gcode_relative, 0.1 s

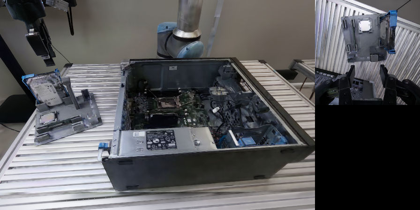R 314 -412 235, 0 0 -100, -96 -29 0, 54. Camera 788 -135 469, -72 8 -69, 9 100 2

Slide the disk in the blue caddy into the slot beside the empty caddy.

G91 G1 X-4.9 Y-9.8 Z-4.6 A-0.1 B-0.1 C0.3 S51.2
